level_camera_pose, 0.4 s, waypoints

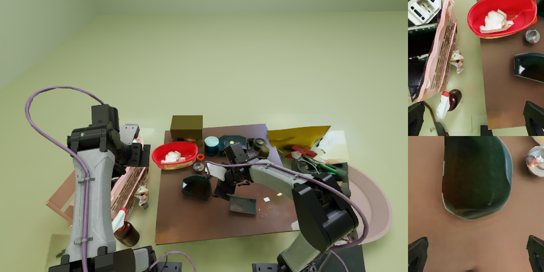R 45 723 419, -50 85 19, 27 -6 96, 90. L -240 508 393, -1 88 48, 100 2 -1, 90. Camera 818, -1 72 70, 100 1 0
R511681355450585519527494596090 L440627348499588548600502499090

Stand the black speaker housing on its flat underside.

R501696358450584520527494596090
